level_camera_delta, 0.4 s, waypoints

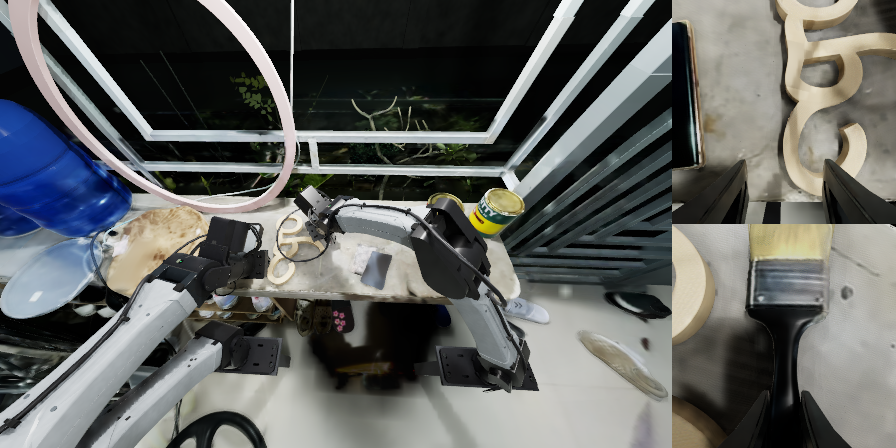R -66 588 400, -18 85 49, 89 -7 46, 19. L -228 525 250, 2 86 51, 100 0 -4, 46. Camera 619, -2 82 58, 100 3 0

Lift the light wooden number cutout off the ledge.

R482434462494482500481 L502513502500500500499
